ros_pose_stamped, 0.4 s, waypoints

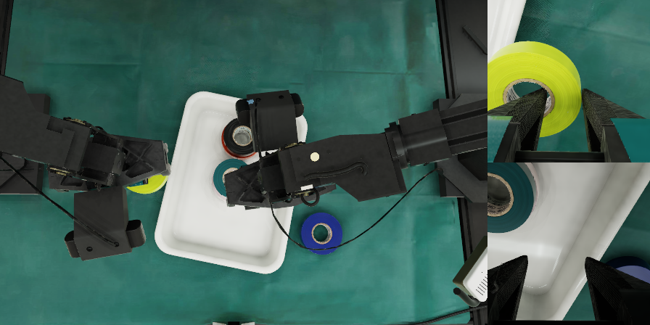R -86 -60 91, -1 3 -100, 15 -99 -4, 42. L -63 168 109, 0 1 -100, -17 98 1, 25. Camera -137 3 676, 16 -3 -99, 1 -100 3
right_pose: {position: {x: -0.0861, y: -0.0600, z: 0.0913}, orientation: {x: -0.997, y: -0.073, z: 0.002, w: 0.017}}
right_gripper: {position: 0.0422}
left_pose: {position: {x: -0.0633, y: 0.1676, z: 0.1091}, orientation: {x: -0.087, y: 0.996, z: 0.005, w: 0.001}}
left_gripper: {position: 0.0249}

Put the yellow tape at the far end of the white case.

right_pose: {position: {x: -0.1395, y: -0.1600, z: 0.0761}, orientation: {x: -0.997, y: -0.074, z: 0.002, w: 0.000}}
right_gripper: {position: 0.0434}
left_pose: {position: {x: -0.1469, y: 0.0492, z: 0.0984}, orientation: {x: -0.082, y: 0.997, z: -0.003, w: -0.003}}
left_gripper: {position: 0.0100}
